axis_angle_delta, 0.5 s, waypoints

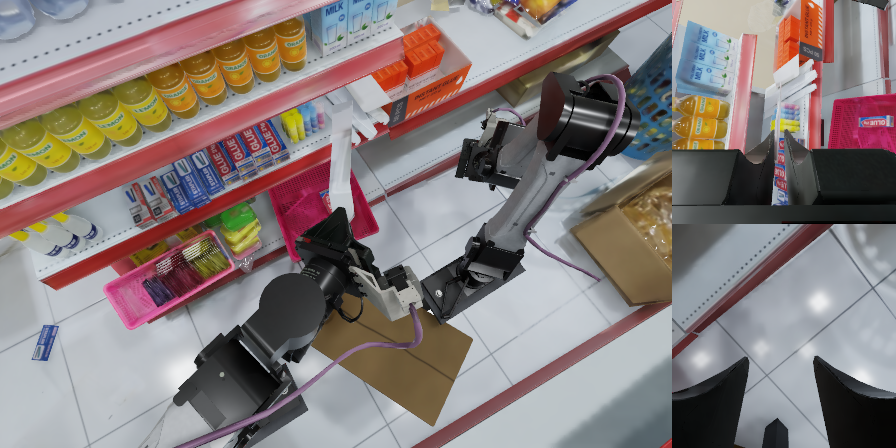R 227 -495 324, 48 -41 -78, -64 -77 0, 61. L 160 -37 709, 45 -87 -21, -52 -6 -85, 7. Camera 14 59 1154, 30 -17 -94, -50 -87 0

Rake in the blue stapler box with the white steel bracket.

right position: 0.0 0.0 0.0; rotation: 0.13 0.76 0.63 0.1; gripper: 6.2
left position: -1.8 7.3 0.6; rotation: 0.14 0.99 -0.07 17.2; gripper: 0.0
